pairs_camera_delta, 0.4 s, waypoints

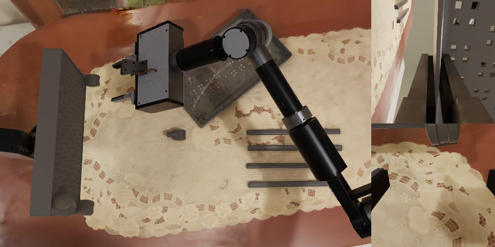R -140 -86 773, -76 15 63, -1 -98 22, 67. L -229 59 761, 99 11 -2, 0 -21 -98, 3. Camera 872, 1 -21 -98

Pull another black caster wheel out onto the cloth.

R: position x=-19 y=-12 z=-13 rotation rx=+0.2 ry=-1.2 rz=+0.0 grip=-1 | L: rotation rx=+0.0 ry=-0.1 rz=-0.1 grip=-3
